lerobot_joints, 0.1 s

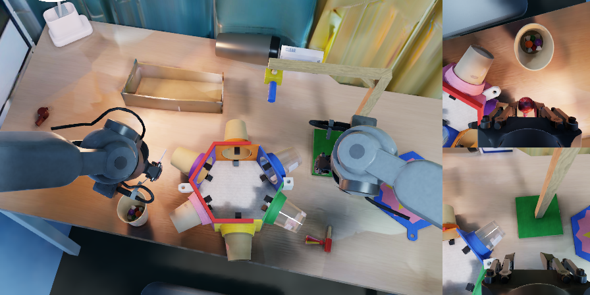R joints 31 41 -81 104 146 -22 60, 515 -187 173, 31 0 -95, -1 -100 0, 45. L joints -38 -40 103 -107 52 -25 37, 460 211 122, 25 -7 -97, 25 97 -1, 27. Camera 120 -13 1089, 40 7 -91, 18 -98 0
{"right_j1.pos": 30.8, "right_j2.pos": 41.0, "right_j3.pos": -81.2, "right_j4.pos": 103.7, "right_j5.pos": 146.3, "right_j6.pos": -21.7, "right_j7.pos": 59.5, "right_grip.pos": 50, "left_j1.pos": -38.4, "left_j2.pos": -40.5, "left_j3.pos": 102.9, "left_j4.pos": -107.3, "left_j5.pos": 52.2, "left_j6.pos": -24.6, "left_j7.pos": 36.6, "left_grip.pos": 31}

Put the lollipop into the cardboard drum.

{"right_j1.pos": 30.8, "right_j2.pos": 41.0, "right_j3.pos": -81.2, "right_j4.pos": 103.7, "right_j5.pos": 146.3, "right_j6.pos": -21.7, "right_j7.pos": 59.5, "right_grip.pos": 49, "left_j1.pos": -38.5, "left_j2.pos": -44.0, "left_j3.pos": 102.0, "left_j4.pos": -107.1, "left_j5.pos": 51.4, "left_j6.pos": -24.8, "left_j7.pos": 37.0, "left_grip.pos": 0}
